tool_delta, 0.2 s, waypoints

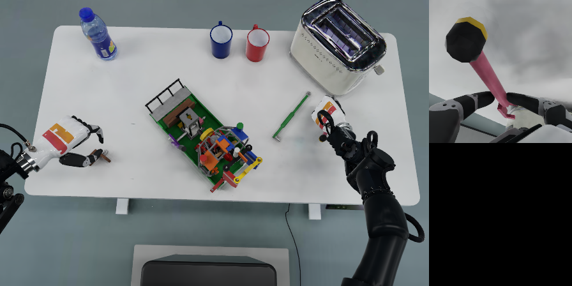R 370 979 378, 52 80 30, -70 19 68, 12, tips -8 114 203, -9 151 205, -16 119 145, -37 123 145, -55 128 144. L -289 800 233, 55 84 -3, 39 -23 89, 20, tips -16 124 184, -11 172 184, 1 134 131, 21 141 129, 39 150 128. Camera 1023, 0 96 29, 100 0 0

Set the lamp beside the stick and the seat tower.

R498499500500500500488i500500500m500500500 L500500500500500500506t500501500i500499500
